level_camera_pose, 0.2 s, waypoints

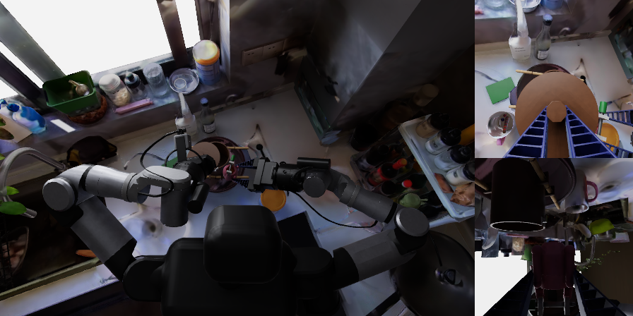R 12 978 298, -85 48 21, -24 0 -97, 49. L -102 883 322, 10 74 67, 97 -23 10, 22. Camera 1263, 1 94 34, 100 -2 0
R503745325415548521476500403049 L475721331510574567597477510022

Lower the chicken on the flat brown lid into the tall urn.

R500745333415548521476500403022 L475721331510574567597477510000
